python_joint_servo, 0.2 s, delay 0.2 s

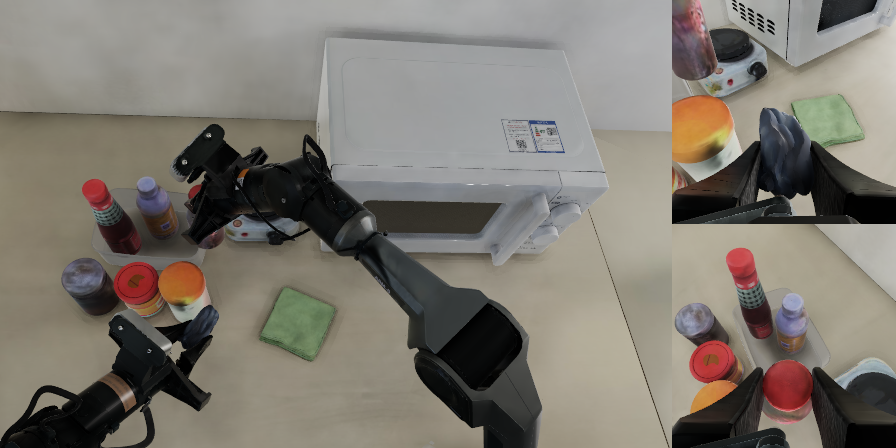R joints 38 117 -107 20 42 -27, 400 105 232, 36 59 -72, 85 -53 -2, 33. L joints -41 68 -8 0 -25 -1, 223 113 140, 66 -55 -50, -64 -77 1, 29. Camera 0 -4 881, 48 -11 -87, -5 -99 10
right.servo_j([0.664, 2.041, -1.863, 0.350, 0.737, -0.470])
right.gripper.move(0.033)
left.servo_j([-0.718, 1.195, -0.148, -0.002, -0.445, -0.015])
left.gripper.move(0.029)

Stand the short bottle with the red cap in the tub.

right.servo_j([0.727, 2.187, -2.092, 0.206, 0.776, -0.267])
right.gripper.move(0.000)
left.gripper.move(0.000)
